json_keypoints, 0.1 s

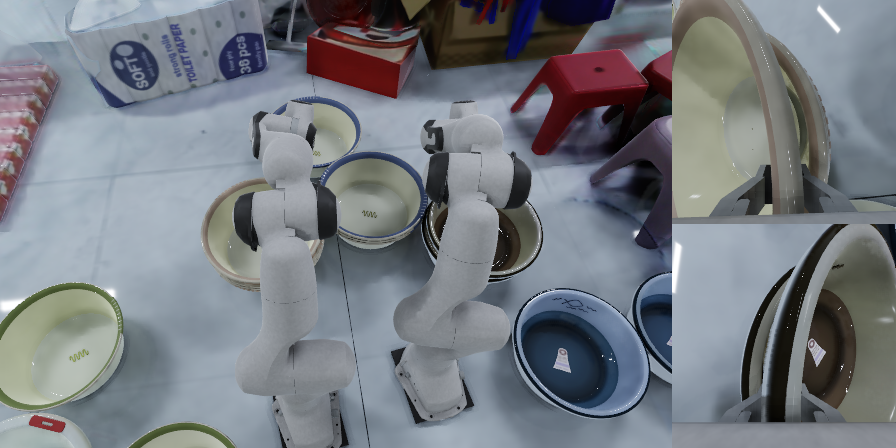R 469 -471 149, -50 3 -87, -87 3 50, 8. L 585 85 186, -41 31 -86, 67 -53 -51, 8. Camera -264 163 1293, 52 -15 -84, -27 -96 0
{"right": {"points": [529.0, -474.3, 253.0, 481.6, -471.5, 141.9, 456.9, -470.7, 156.1]}, "left": {"points": [634.9, 47.6, 288.8, 594.9, 77.2, 178.7, 576.0, 92.1, 193.2]}}

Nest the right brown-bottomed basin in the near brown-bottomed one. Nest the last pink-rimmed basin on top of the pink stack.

{"right": {"points": [529.1, -476.3, 244.4, 478.9, -472.3, 135.1, 461.5, -471.8, 144.9]}, "left": {"points": [635.9, 49.4, 280.8, 593.5, 79.7, 172.2, 579.9, 90.3, 182.3]}}
